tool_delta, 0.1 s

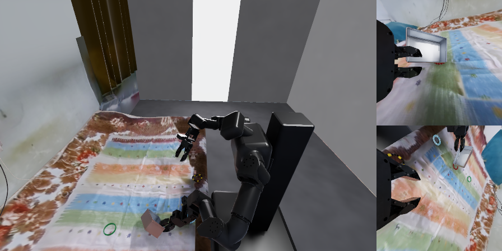R -74 986 1049, -47 81 -36, -60 1 80, 30. L -158 1095 569, -76 65 -5, 65 75 -11, 2. Camera 1173, 0 54 84, 100 0 0

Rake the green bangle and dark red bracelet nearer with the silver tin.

R500500500500500500499 L497514496497500500498
